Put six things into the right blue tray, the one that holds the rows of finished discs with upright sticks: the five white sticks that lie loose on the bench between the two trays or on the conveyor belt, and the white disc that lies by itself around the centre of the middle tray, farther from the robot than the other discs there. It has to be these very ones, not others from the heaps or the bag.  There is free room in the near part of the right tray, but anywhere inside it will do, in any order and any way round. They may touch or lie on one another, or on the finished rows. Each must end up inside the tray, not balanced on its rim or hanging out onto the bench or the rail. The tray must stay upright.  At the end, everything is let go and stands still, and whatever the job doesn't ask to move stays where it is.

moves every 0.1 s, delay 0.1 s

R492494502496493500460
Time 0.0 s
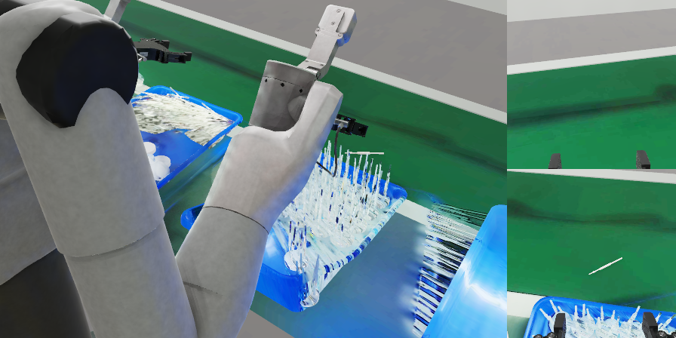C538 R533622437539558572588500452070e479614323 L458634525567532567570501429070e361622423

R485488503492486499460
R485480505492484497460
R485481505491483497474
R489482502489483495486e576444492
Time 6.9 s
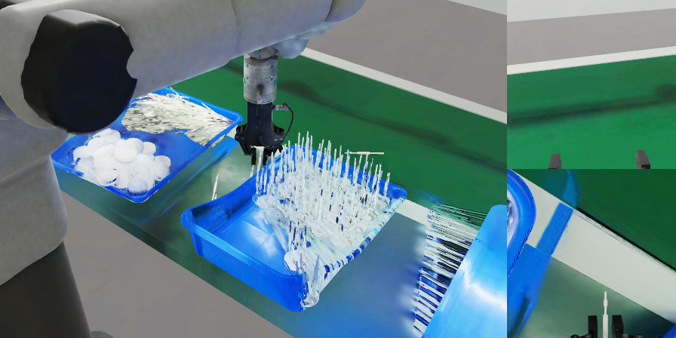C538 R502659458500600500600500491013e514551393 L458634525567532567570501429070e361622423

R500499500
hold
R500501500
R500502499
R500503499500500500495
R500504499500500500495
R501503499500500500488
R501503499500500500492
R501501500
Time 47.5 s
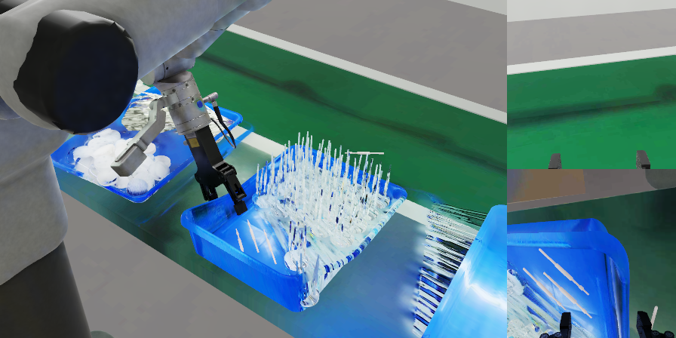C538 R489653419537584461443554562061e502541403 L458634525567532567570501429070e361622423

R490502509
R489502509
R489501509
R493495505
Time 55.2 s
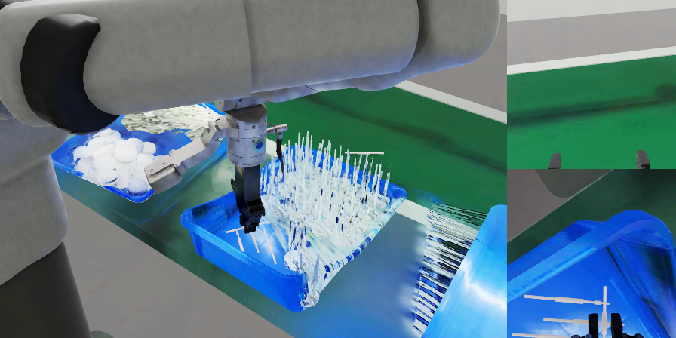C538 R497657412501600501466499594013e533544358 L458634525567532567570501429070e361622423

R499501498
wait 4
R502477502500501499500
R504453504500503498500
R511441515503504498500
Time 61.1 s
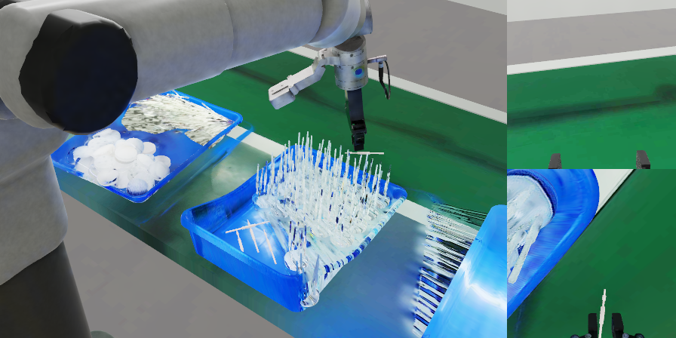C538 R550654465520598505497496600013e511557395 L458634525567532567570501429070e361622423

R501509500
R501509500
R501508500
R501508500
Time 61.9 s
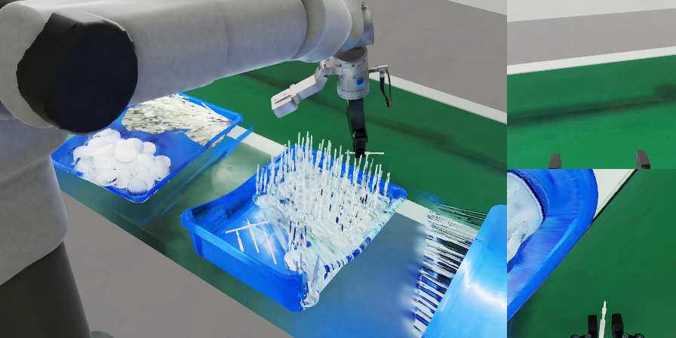C538 R551659466520598505497496600013e508563397 L458634525567532567570501429070e361622423

R500506499
R500500500
R500500500
hold
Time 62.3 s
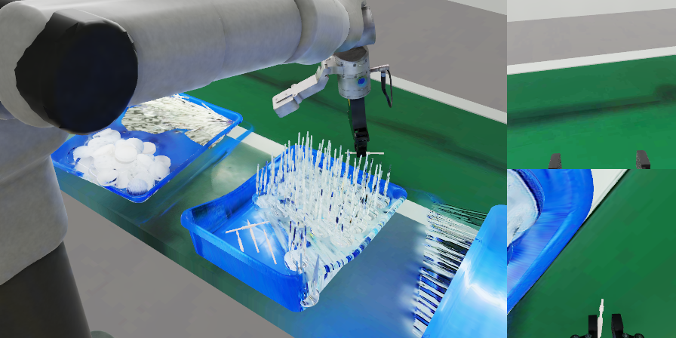C538 R552659467520598505497496600013e506564398 L458634525567532567570501429070e361622423

R499502499
R499501499
Re505497497
R497503497e509494495
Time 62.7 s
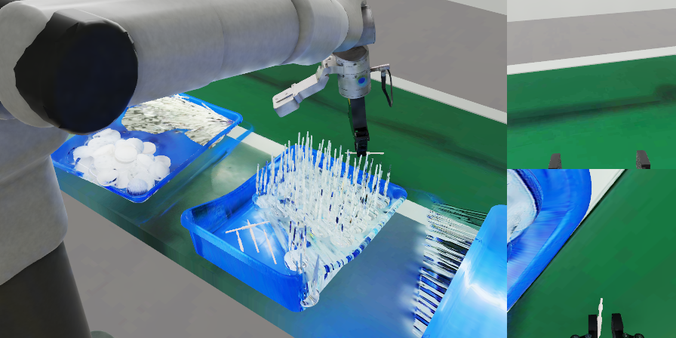C538 R552659467520598505497496600013e506564398 L458634525567532567570501429070e361622423

R494504494e512492493
R496504495499500500495e509494494
R497505496499500500495
R497505497499500500489
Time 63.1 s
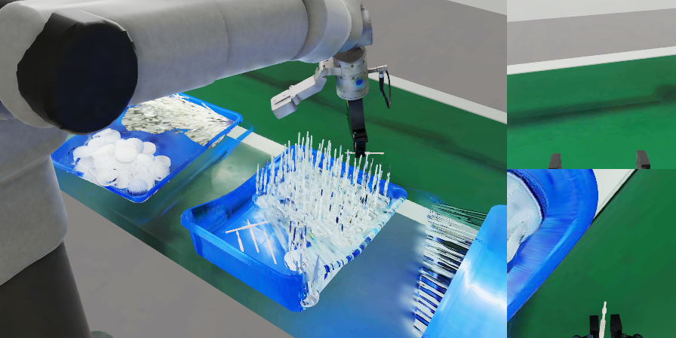C538 R551659466521598505497496600009e508563397 L458634525567532567570501429070e361622423

R497504498500500501493
R498502499
R498502499
R498495499
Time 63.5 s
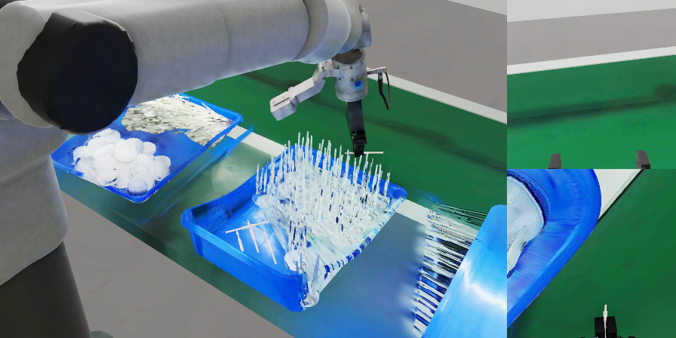C538 R551660466521598504497496600002e508562396 L458634525567532567570501429070e361622423

R498487499
R501472499
R503462500
R503473501
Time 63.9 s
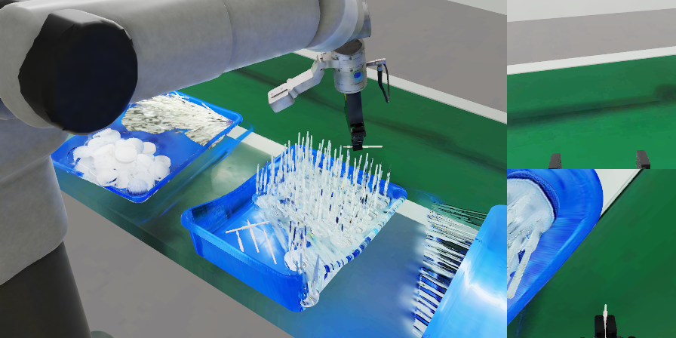C538 R550653465520598504497497600002e511558395 L458634525567532567570501429070e361622423

R502488502
R500498499
hold
hold
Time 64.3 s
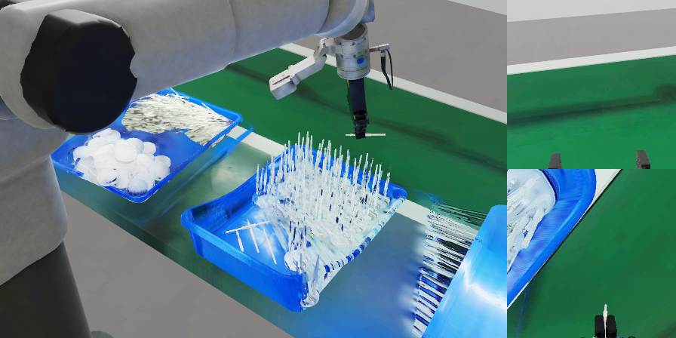C538 R550649465521598504497496600002e513553393 L458634525567532567570501429070e361622423

hold
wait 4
R491484487
R480468475
R477461467
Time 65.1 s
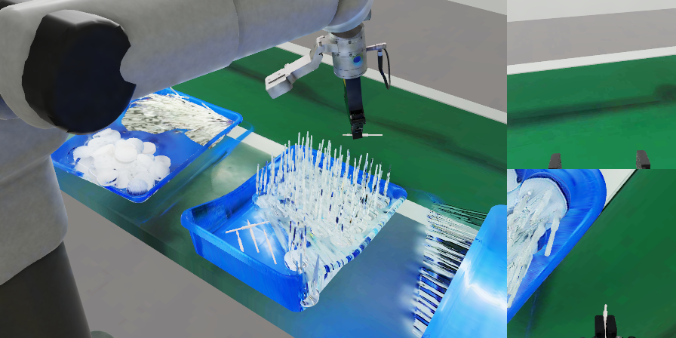C538 R547645462520598504498497600002e517548389 L458634525567532567570501429070e361622423

R475464465
R477473467
R481480471
R482484472
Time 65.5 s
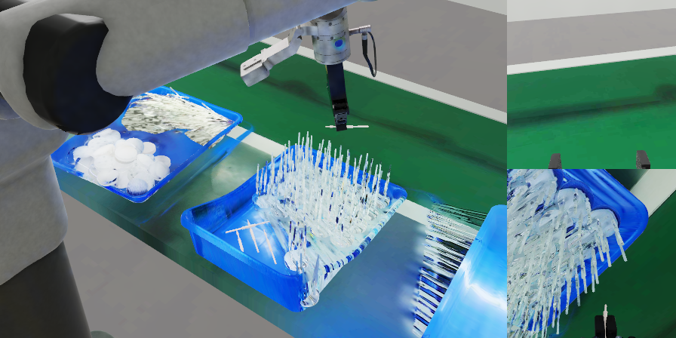C538 R536633449520598504498496600002e525534375 L458634525567532567570501429070e361622423

R490490483
R489493483
R484493476
R479491471
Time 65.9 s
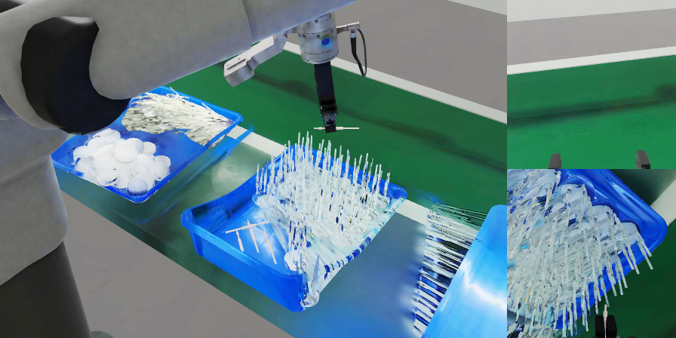C538 R530629440520598505498496600002e527529367 L458634525567532567570501429070e361622423

R488494482
R488497482
R484498475
R479498470
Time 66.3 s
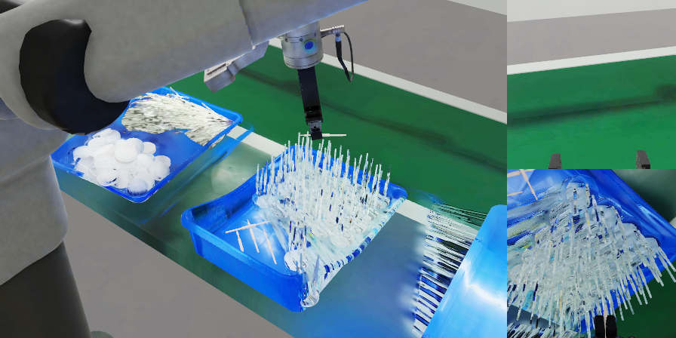C538 R523627432520598504498496600002e529527361 L458634525567532567570501429070e361622423

R487499482
R487503482
R483506476
R478508470
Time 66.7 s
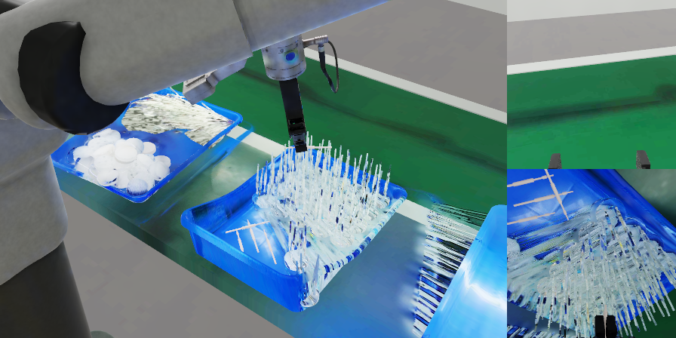C538 R517627423521598505498496600002e530526355 L458634525567532567570501429070e361622423

R487505482
R488510484
R486517481
R480523474
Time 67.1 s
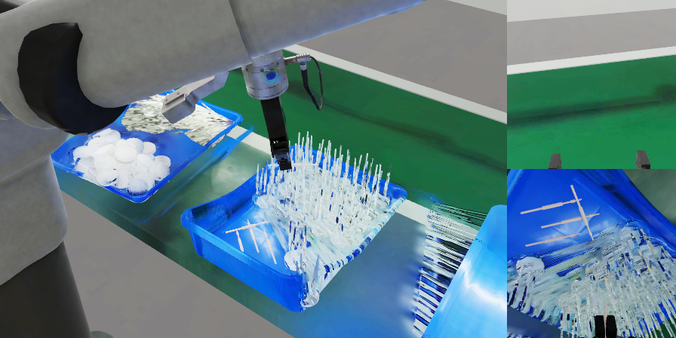C538 R511630415521598505498495600002e531527351 L458634525567532567570501429070e361622423

R487516483
R491521488
R493530490e505525504
R490535485e505530504
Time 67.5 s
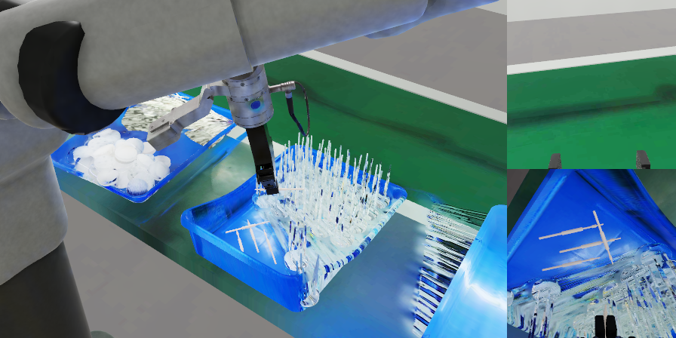C538 R507636410521598506498494600002e531530351 L458634525567532567570501429070e361622423

R490524488
R495520495
R499520500
R500520499
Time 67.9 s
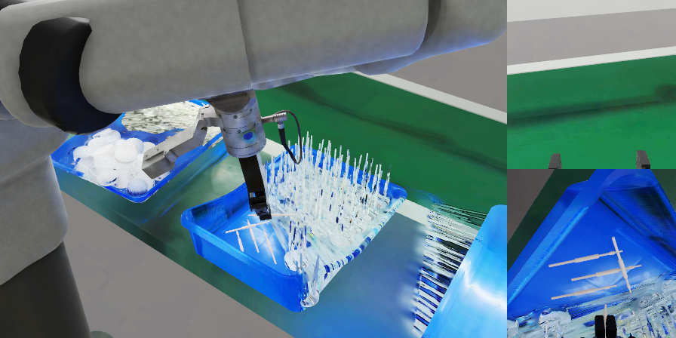C538 R504647407521598505498495600002e533538353 L458634525567532567570501429070e361622423

R500517498e501517502
R500514499e501517500
R499512498
R500510498
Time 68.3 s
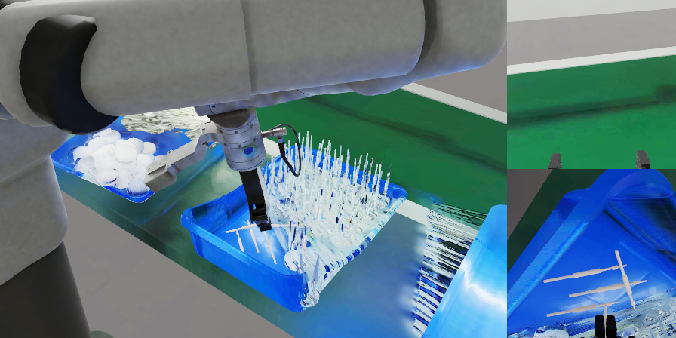C538 R504652407521598505497496600002e533543354 L458634525567532567570501429070e361622423

R500508500
R500509500
R500509501
R499506500499500500514
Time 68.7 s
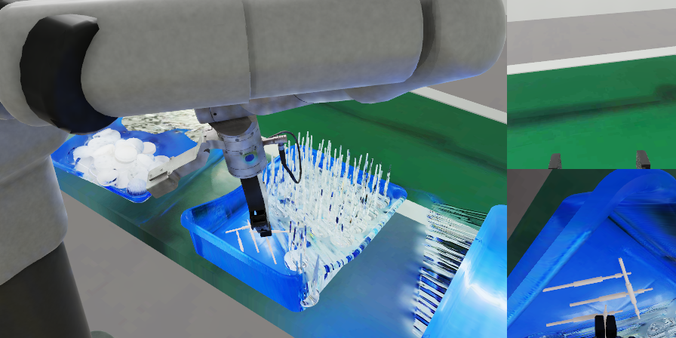C538 R504655407520598505498496600002e533545354 L458634525567532567570501429070e361622423

R499503499499500500513e500508498
R499501499500500500510e501507496
R499502499
hold
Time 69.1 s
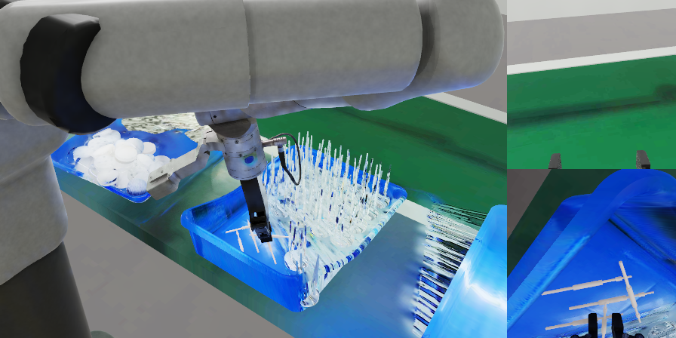C538 R504656407521598504498496600013e533547354 L458634525567532567570501429070e361622423

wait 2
R497492502500498500500
R494481504499496501500
R482474513499493501500
R473473521500491501500
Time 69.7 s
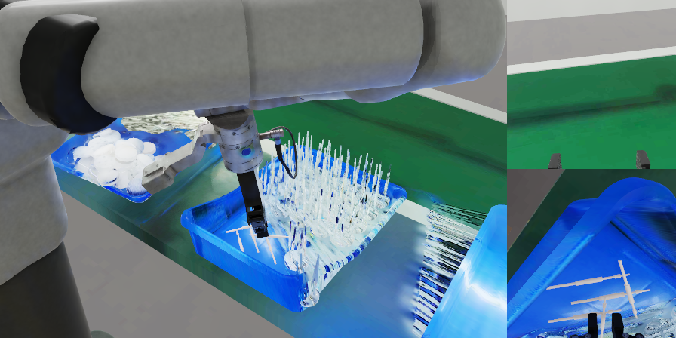C538 R503653407520598503495498600013e533546354 L458634525567532567570501429070e361622423

R468480525500490502537
R470487524499490502537
R471490523499490502526
R482494515499494501508
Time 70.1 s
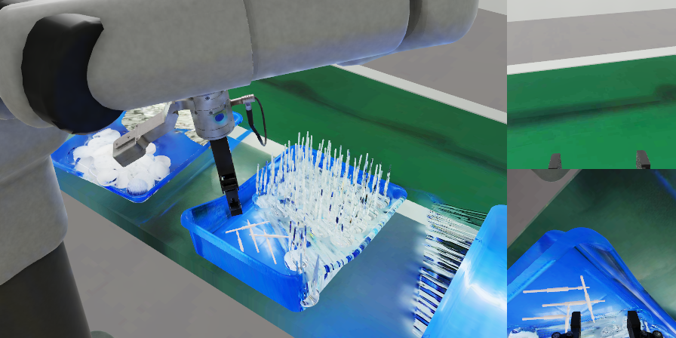C538 R490645416516599504482499598046e530542365 L458634525567532567570501429070e361622423

R483496516499493501500
R477496521499491502500e487491529
R472496525499489502500e483490533
R485497517499492500500
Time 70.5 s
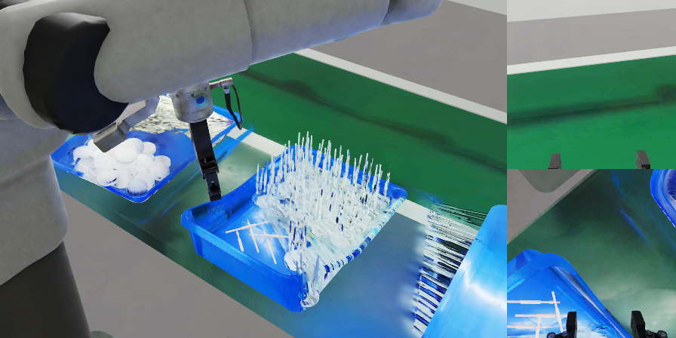C538 R482643422512599504473499596050e527541373 L458634525567532567570501429070e361622423

R484498517499493501500
R478499522499491502500
R473500527498489502500
R483501515498493501500e484494520
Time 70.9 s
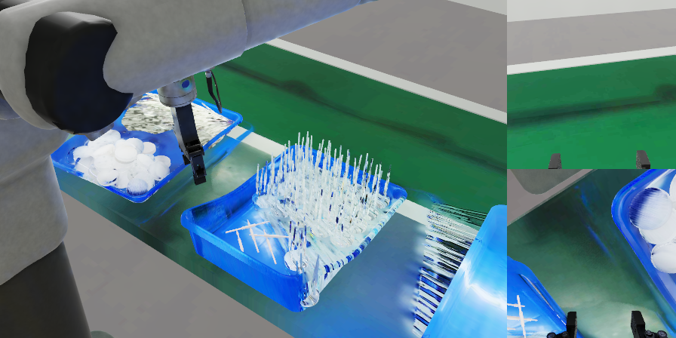C538 R473642432510599504459500591050e521540383 L458634525567532567570501429070e361622423

R483501517499493501500e484493519
R482501524499491501500
R476502528499490502500
R484502516499493502500
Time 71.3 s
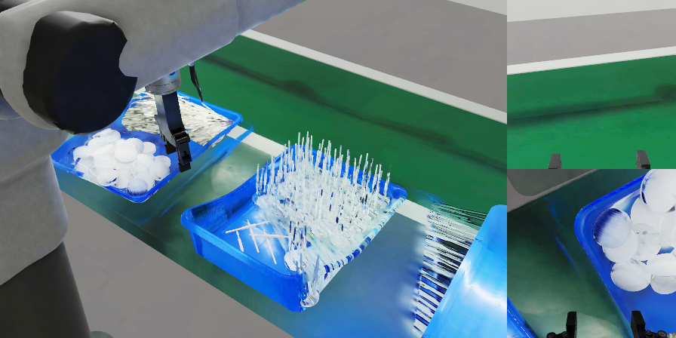C538 R467642439507600504450500587050e515539391 L458634525567532567570501429070e361622423

R484504517499494501500
R481505524498492501500e478503520
R475505528498490502500e473506523
R485504517499494501500
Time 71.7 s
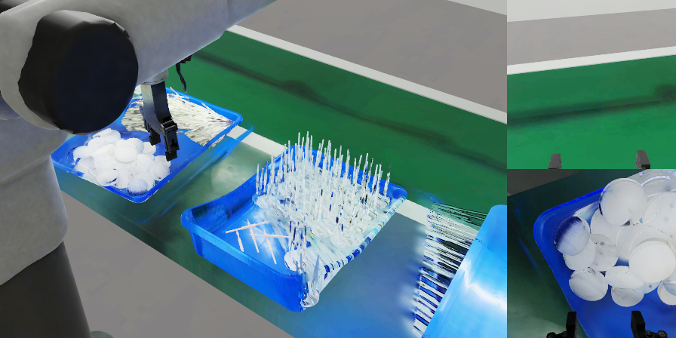C538 R459643448504600502441500581050e508541398 L458634525567532567570501429070e361622423

R487506516499496501500
R486508520499494501500
R484508521499494501500
R486506516499496501500
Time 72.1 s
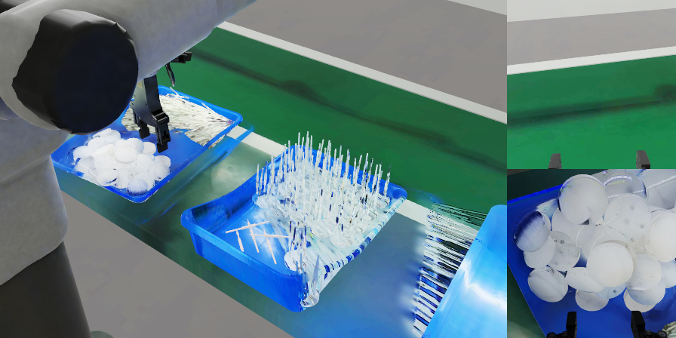C538 R453646457502600501433500574050e501544404 L458634525567532567570501429070e361622423

R490505512500497501500
R493506509
R494507507499498500500
R495507506
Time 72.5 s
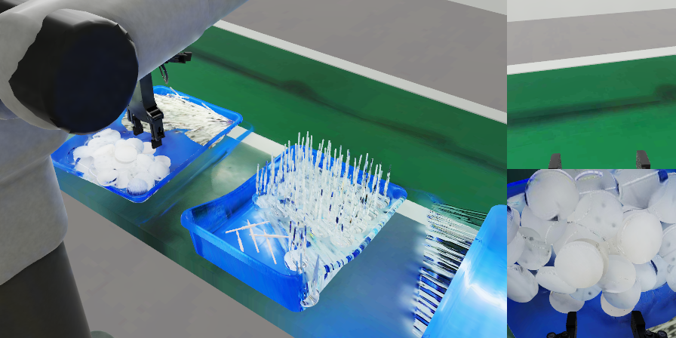C538 R449648462500600501431499572050e496547407 L458634525567532567570501429070e361622423

R497507504499498500500e495511502
R498507503e497511501
R495506503
R495505504500498500500
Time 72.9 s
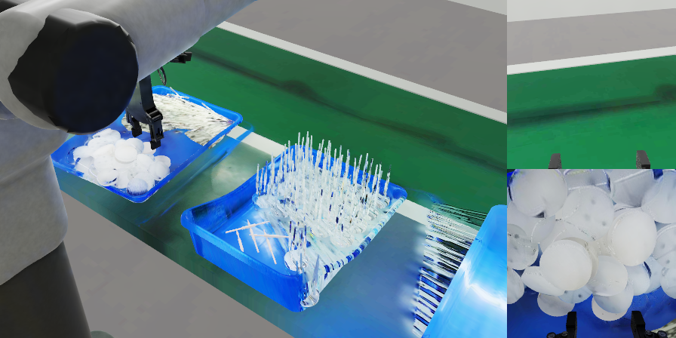C538 R448650464500600500429500571050e494551408 L458634525567532567570501429070e361622423

R496504502
R497503500
hold
hold
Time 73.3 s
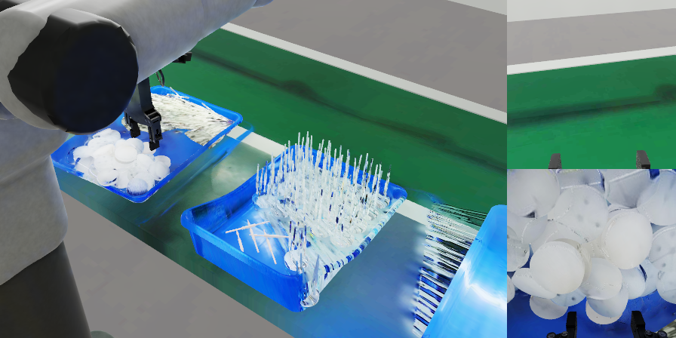C538 R448651465500600501428500570050e493553408 L458634525567532567570501429070e361622423

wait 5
R501508501
R501516502
R499517499
R497513498
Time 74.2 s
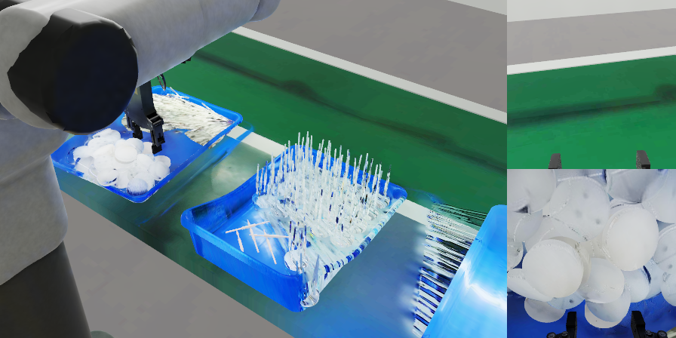C538 R448655466501600501428500569050e492557408 L458634525567532567570501429070e361622423

R499507499499501501477
R499503499499501501477
R499500499500500500460
R499500499500500500464
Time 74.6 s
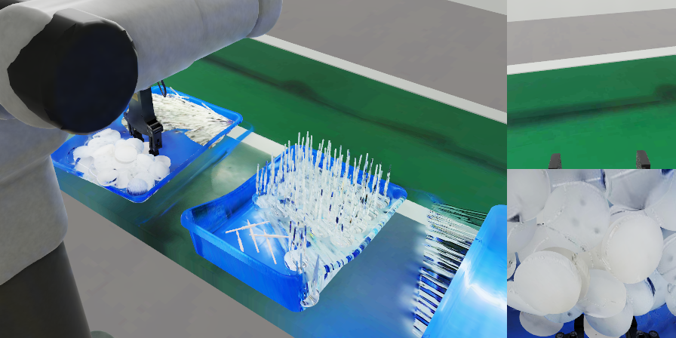C538 R448657466500600500428500570037e492561407 L458634525567532567570501429070e361622423

R506498505500500500464
R513497511500500500464
R513492511
R509488507
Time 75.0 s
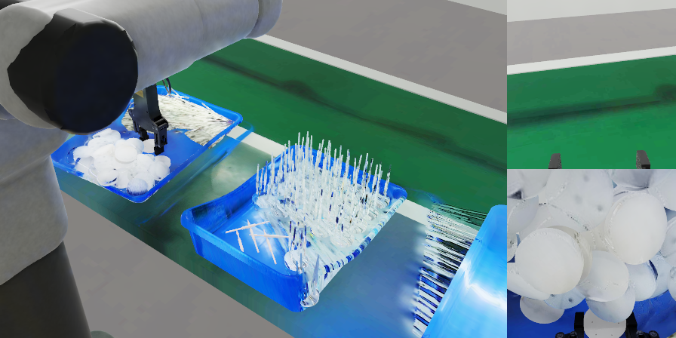C538 R450656468500600500428500569037e492560407 L458634525567532567570501429070e361622423

R506475505
R506465504
R504475504
R504491503e502488500
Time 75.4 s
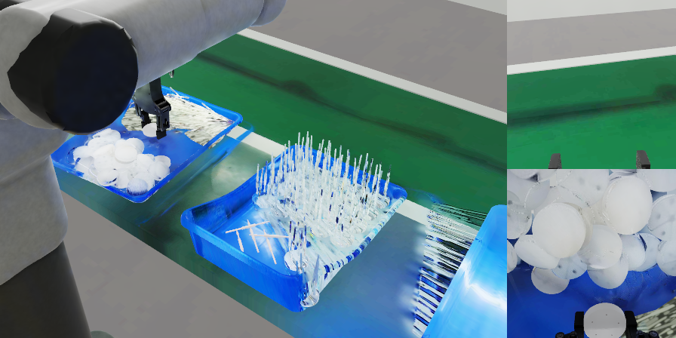C538 R452647469500600500428500569037e494556407 L458634525567532567570501429070e361622423

R502499500e500493501
R502499501
hold
hold
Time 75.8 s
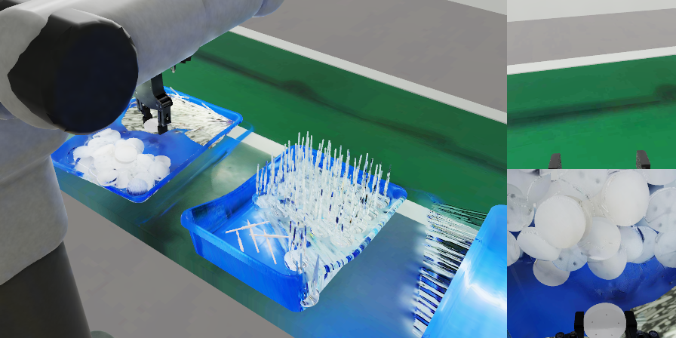C538 R453646470500600500428500570037e494554407 L458634525567532567570501429070e361622423

hold
R508495488
R515490475
R517490479
R517493479
R518495473e524479483
